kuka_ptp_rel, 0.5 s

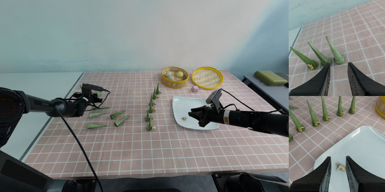R joints -10 76 -22 -90 -40 53, 281 -205 101, 59 54 -60, 67 -74 -1, 23. L joints 7 102 -39 5 -33 16, 447 350 86, 88 9 -46, -7 -94 -32, 27. Camera 10 49 515, 69 -3 -72, -4 -100 0

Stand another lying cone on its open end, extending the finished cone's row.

R: GRIP(23.5)
L: PTP_REL {A1 -1.29, A2 -7.11, A3 -3.22, A4 3.68, A5 20.68, A6 11.18}
L: GRIP(28.9)
